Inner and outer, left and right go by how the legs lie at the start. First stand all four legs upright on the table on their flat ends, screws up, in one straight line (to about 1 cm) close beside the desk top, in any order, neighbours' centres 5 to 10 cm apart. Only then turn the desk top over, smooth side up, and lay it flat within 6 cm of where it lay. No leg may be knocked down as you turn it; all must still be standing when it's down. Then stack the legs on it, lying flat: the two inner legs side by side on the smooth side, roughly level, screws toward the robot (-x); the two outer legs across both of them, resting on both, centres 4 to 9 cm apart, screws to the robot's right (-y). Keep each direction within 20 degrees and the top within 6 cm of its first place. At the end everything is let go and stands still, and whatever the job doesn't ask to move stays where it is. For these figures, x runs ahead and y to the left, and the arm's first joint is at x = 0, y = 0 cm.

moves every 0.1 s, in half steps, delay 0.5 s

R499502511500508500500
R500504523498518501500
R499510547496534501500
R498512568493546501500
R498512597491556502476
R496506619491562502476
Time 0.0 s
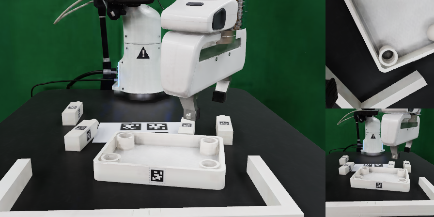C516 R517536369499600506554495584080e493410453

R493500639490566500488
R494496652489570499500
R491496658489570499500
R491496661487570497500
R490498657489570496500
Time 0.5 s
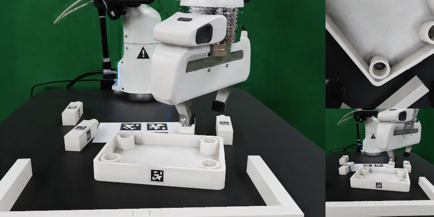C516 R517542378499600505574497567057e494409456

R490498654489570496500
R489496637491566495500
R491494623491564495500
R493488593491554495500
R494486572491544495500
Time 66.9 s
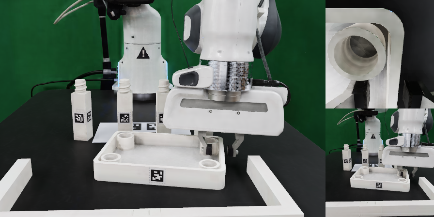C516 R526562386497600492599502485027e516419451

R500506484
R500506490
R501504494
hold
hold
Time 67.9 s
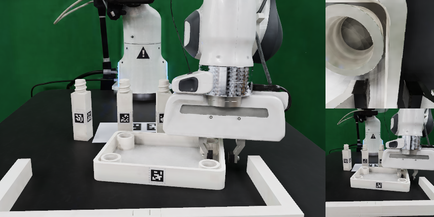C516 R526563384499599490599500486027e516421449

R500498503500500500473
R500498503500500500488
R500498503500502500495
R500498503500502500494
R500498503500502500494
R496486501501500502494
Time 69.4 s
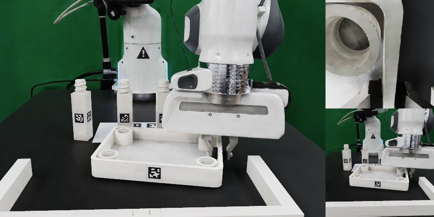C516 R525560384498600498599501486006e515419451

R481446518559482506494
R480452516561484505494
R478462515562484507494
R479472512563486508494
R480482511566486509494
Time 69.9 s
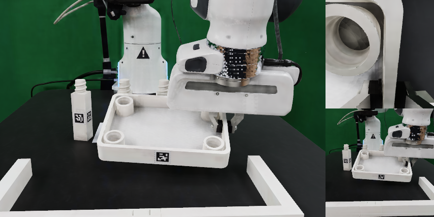C516 R528549389498595532600503495006e511415453

R482486509566488509494
R481492508566490509494
R481494508566492509494
R481498505567496507494
R483500504567498507494
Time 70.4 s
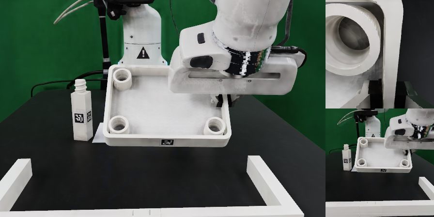C516 R528540396497576565600501504006e510420448

R486504501565502507494
R487508500560504508494
R489510496550504508494
R489508493543502509494
R488502489528502509494
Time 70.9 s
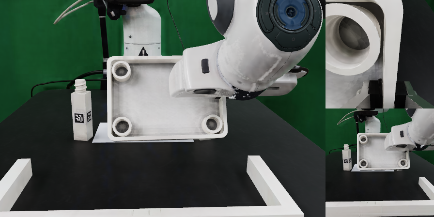C516 R527538401494543590600499508006e511434437

R489494486516500510494
R489488486509500511494
R488482489506500511494
R490482490504500512494
R488484492504500512494
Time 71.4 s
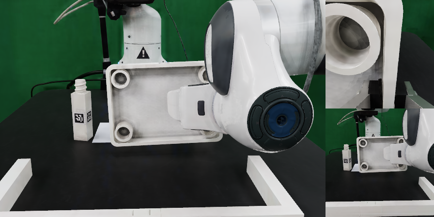C516 R527541404496514599600496505006e511450429

R487488493503500510494
R489494496503500507494
R492500499
R496504501
R498506501
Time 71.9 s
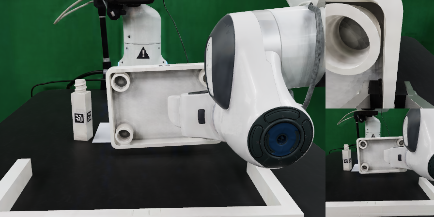C516 R527540402496512599600497505006e510454428

R498504501
hold
hold
hold
hold
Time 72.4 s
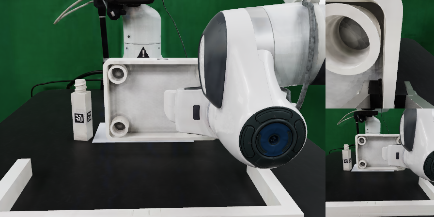C516 R526539402497510599600500503006e509454427

hold
hold
hold
R500508497
R502516496
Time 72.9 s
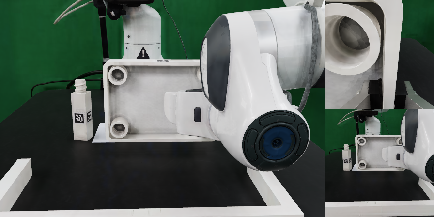C516 R526539402495510599600500505006e509456427

R502528493
R502538490
R502540490
R501540492
R502530493
R501518494
R501510494
R501504494
R502502496499500498528
R500502497499500498528
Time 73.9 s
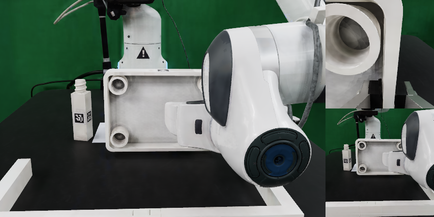C516 R526545401495510599600501505006e510459426

R499504498499500498520
R500504500
R498506501
R498506501
R498506501
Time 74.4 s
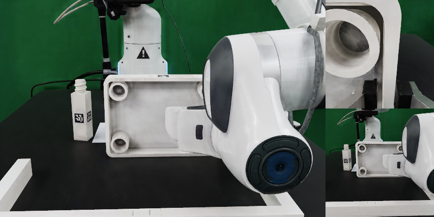C516 R526545400495510599600501505031e510461426

R500506490492500499500
R501506479483500498500
R500498459471500493500
R500486446462498487500
R494462441456496477500
R489440442452492469500
R483424457455486460500
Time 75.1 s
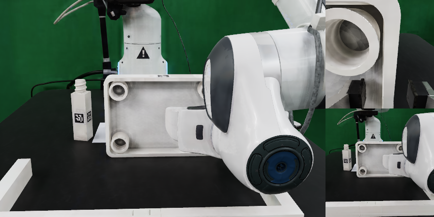C516 R526546399495512599600501505033e510460426

R478418476457482453500
R473422499460478450531
R472428513461476449531
R469436525461472449517
R468442531460470450500
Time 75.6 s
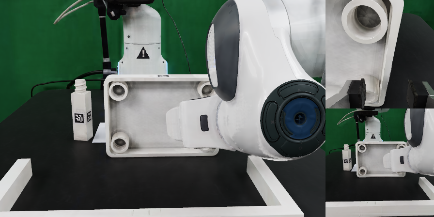C516 R526544387494537593599488511033e508453428

R466446538460468453500
R464450542458466454500
R465452546458464457500
R465456549457462460500
R465460552456460464500
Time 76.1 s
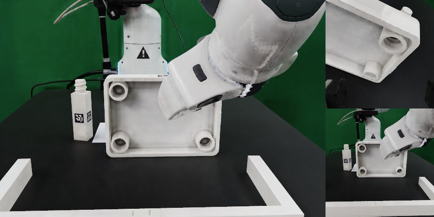C516 R522533382496560580587463532064e505434436

R464464554455458467500
R464468557455456470500
R464470560453454471500
R465474562453454474500
R466476563451452478500
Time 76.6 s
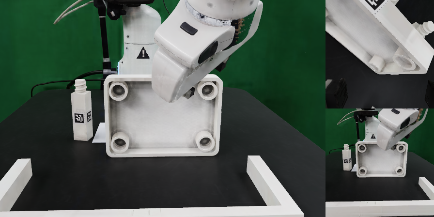C516 R516527383498580561564455562064e499416448

R467480565452452482500
R469482566453450486500
R470486568456452489500
R470488565455454492500
R475490558462462494500
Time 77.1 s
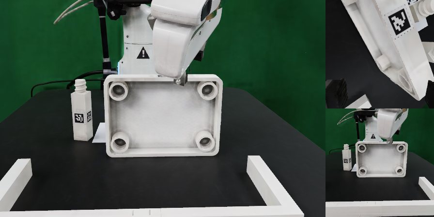C516 R511524387499593536534467588064e494404464

R479490553468470495500
R484488544479482496500
R486486534487490497500
R489486527493496498500
R491486520494500499500
